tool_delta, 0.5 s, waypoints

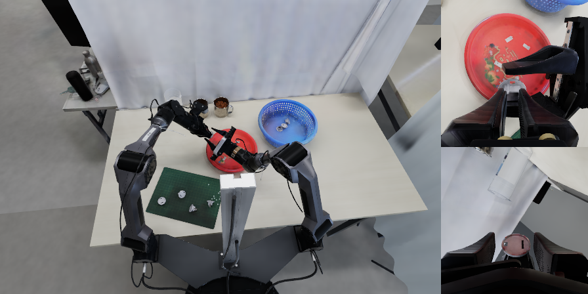R -42 812 571, -75 5 66, -57 48 -67, 49. L -56 799 569, 55 83 12, 62 -31 -72, 16. Camera 972, 0 85 53, 100 0 0

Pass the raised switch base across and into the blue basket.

R504501500500503501451 L500500500501499500484
